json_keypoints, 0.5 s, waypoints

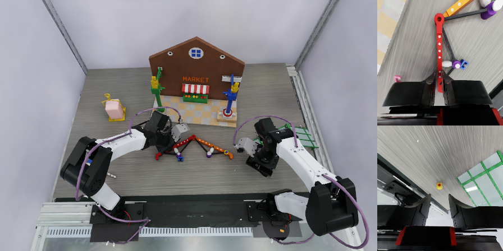R 154 -288 61, 3 5 -100, 87 -49 0, 48. L 271 103 24, 25 -48 -84, -89 -46 0, 12. Camera -162 7 966, 50 1 -87, -1 -100 -2
{"right": {"points": [150.8, -294.4, 180.7, 124.5, -271.2, 61.0, 183.9, -305.1, 60.9]}, "left": {"points": [240.5, 160.6, 124.8, 256.5, 96.0, 23.7, 284.7, 110.8, 23.7]}}

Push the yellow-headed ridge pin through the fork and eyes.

{"right": {"points": [147.7, -289.2, 154.5, 120.6, -272.8, 33.8, 182.0, -302.7, 35.3]}, "left": {"points": [240.6, 160.6, 124.9, 261.8, 98.8, 23.8, 279.5, 108.1, 23.8]}}
